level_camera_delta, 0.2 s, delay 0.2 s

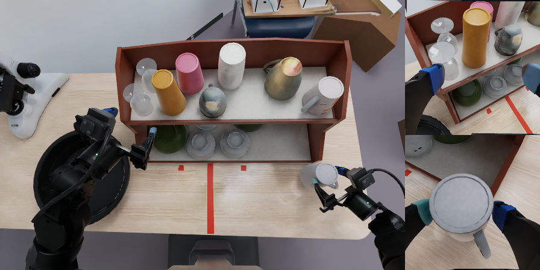R 319 732 85, -42 58 70, 87 3 49, 70. L -177 484 177, 38 49 78, 90 0 -43, 90. Camera 850, -5 96 28, 100 6 0

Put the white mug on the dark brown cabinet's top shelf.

R444443507510486520459 L500500500500500500499
